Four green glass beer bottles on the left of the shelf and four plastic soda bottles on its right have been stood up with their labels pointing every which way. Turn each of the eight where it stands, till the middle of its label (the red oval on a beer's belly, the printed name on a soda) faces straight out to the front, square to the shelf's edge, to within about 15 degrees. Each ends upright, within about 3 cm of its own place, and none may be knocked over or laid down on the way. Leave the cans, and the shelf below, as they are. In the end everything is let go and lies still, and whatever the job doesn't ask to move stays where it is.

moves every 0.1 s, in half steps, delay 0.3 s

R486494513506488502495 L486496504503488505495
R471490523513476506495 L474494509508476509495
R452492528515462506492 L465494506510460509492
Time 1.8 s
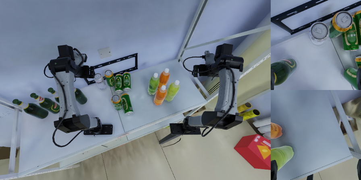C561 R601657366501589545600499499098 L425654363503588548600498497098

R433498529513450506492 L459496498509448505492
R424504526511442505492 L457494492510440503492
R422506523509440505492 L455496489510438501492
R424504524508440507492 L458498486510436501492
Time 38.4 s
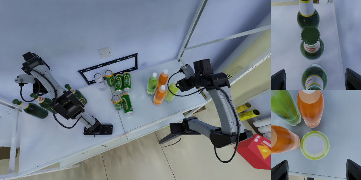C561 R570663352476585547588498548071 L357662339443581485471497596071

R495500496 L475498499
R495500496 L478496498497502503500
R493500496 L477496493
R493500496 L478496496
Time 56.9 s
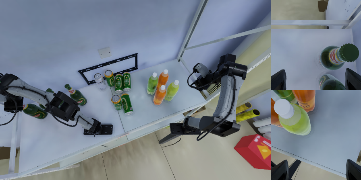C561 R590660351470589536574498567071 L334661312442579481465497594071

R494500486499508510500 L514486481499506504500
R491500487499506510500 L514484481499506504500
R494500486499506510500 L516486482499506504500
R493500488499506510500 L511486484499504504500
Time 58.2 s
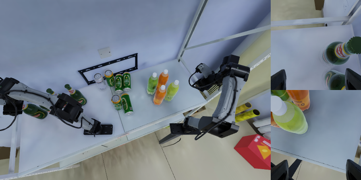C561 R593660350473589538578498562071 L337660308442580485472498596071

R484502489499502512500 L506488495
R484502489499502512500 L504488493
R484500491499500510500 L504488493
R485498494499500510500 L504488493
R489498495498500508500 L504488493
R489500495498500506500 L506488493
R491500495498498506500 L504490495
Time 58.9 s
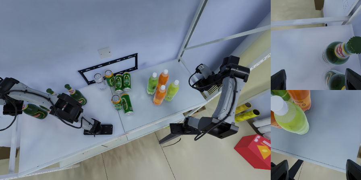C561 R592660349471588538579499561071 L337660308442580485472498596071

R491500495 L503492497
R491500495 L501496498
R492500493
R492500493
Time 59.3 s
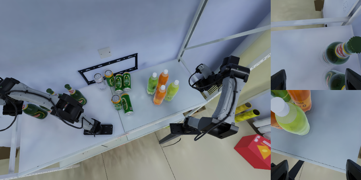C561 R592660349471588538579500561071 L337659308441579485472497596071

R493502494
R493502494
R493502494 L501496498
R493502494 L499496498
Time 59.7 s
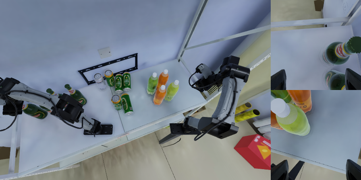C561 R592660349470587538579500561071 L337659308441579485472497596071

R493502494
R493502494
R493502494
R495502494
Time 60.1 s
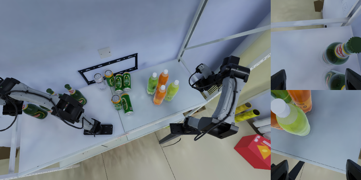C561 R592660349470587538579500561071 L338658308440579486473497596071

R496502493
R496502493
R498502493
R498502493
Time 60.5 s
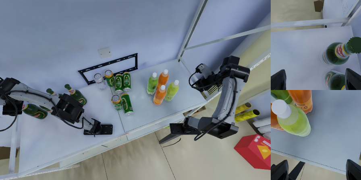C561 R591660350469587538579501561071 L337658308440579486473497596071

R498502493
R496502493
R496502493
R496502493
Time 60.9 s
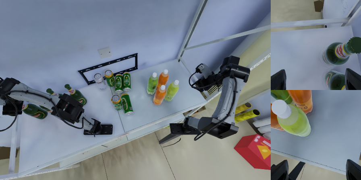C561 R591660350469587539579501561071 L337658308440579485473497596071

R496502493
R496502493
R496502493
R496502493
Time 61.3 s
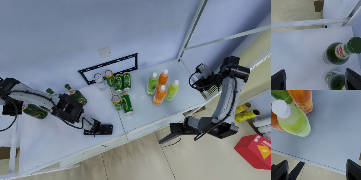C561 R591660350469587539579501561071 L337658308440579485473497596071

done
